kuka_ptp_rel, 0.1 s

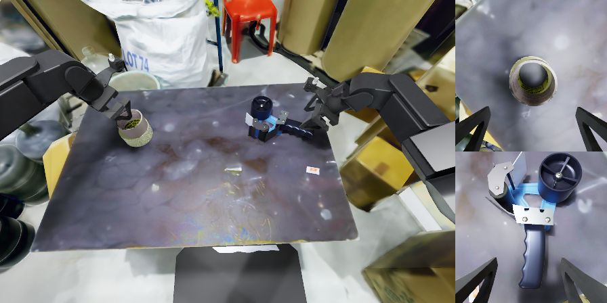R joints -33 30 24 -61 -32 63 51, 595 -224 103, 19 50 -84, 92 -39 -3, 74. L joints 49 -50 -61 77 61 -12 -67, 609 341 168, 22 -7 -97, -57 -82 -7, 99. Torso joints 20. Base. Camera 212 24 613, 48 0 -88, -4 -100 -2

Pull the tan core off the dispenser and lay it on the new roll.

R: PTP_REL {A1 0.02, A2 0.63, A3 -0.14, A4 -0.91, A5 -1.87, A6 0.00, A7 1.46}
R: GRIP(74.8)
L: PTP_REL {A1 -1.34, A2 -1.02, A3 1.12, A4 1.51, A5 0.00, A6 0.22, A7 -0.24}
L: GRIP(100.0)
